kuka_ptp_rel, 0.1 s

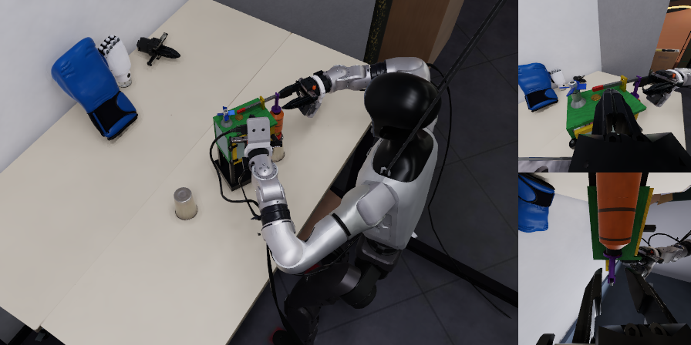R joints -45 -75 51 -7 -102 16 -31, 326 -75 219, 50 87 1, -87 50 1, 34. L joints -50 71 -32 -24 -80 13 -4, 341 47 265, 64 -77 -4, -77 -63 -3, 0. Camera -96 729 1237, 29 -48 -83, -85 -52 0

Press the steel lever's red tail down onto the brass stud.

R: PTP_REL {A1 1.28, A2 -1.14, A3 -0.25, A4 -0.12, A5 0.55, A6 1.08, A7 -0.96}
R: GRIP(42.9)
L: PTP_REL {A1 -5.48, A2 -1.45, A3 -1.18, A4 2.65, A5 -2.43, A6 5.56, A7 1.26}
